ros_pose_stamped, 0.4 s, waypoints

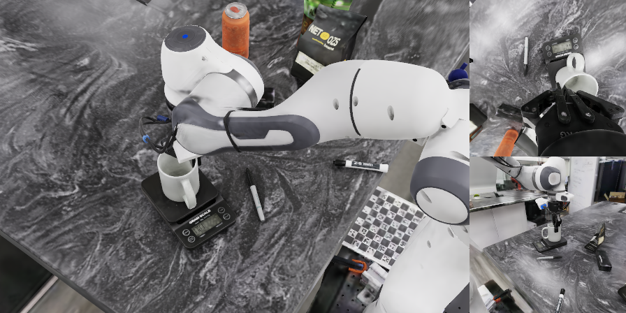R 500 -6 112, 0 0 -100, 61 79 0, 7. Camera 60 600 1186, 28 -50 -82, -87 -50 0
pose: {position: {x: 0.4999, y: -0.0064, z: 0.1116}, orientation: {x: -0.323, y: -0.946, z: -0.002, w: 0.001}}
gripper: {position: 0.0068}

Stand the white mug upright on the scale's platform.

pose: {position: {x: 0.5018, y: -0.0068, z: 0.1096}, orientation: {x: -0.321, y: -0.947, z: -0.002, w: 0.002}}
gripper: {position: 0.0000}
